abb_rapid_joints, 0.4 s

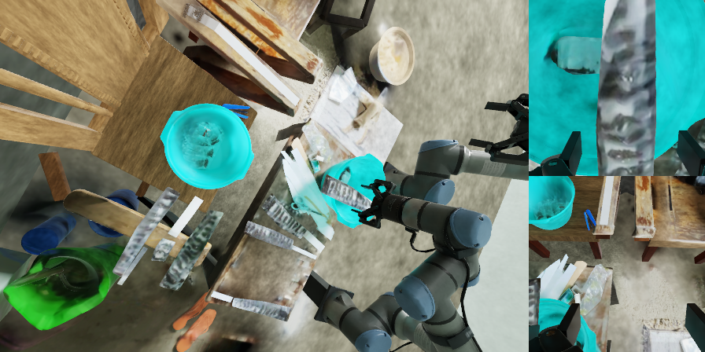R joints -72 -54 -111 -77 81 14, 380 -366 439, 49 -1 -87, 1 -100 2, 88. L joints -129 -100 -102 -68 91 137, 336 -131 184, 0 1 -100, -6 100 1, 80. Camera 927 -9 722, -42 -7 -91, -80 -44 40
T_ROB_R: MoveAbsJ [-71.6,-54.3,-110.9,-76.6,80.8,14.0], vmax, fine, tool0;
T_ROB_R: g_MoveTo 87.6;
T_ROB_L: MoveAbsJ [-128.9,-100.1,-102.0,-68.5,90.7,136.6], vmax, fine, tool0;
T_ROB_L: g_MoveTo 80.5;

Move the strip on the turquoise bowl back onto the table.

T_ROB_L: MoveAbsJ [-128.9,-101.2,-104.5,-64.5,90.6,136.7], vmax, fine, tool0;
T_ROB_L: g_MoveTo 80.2;
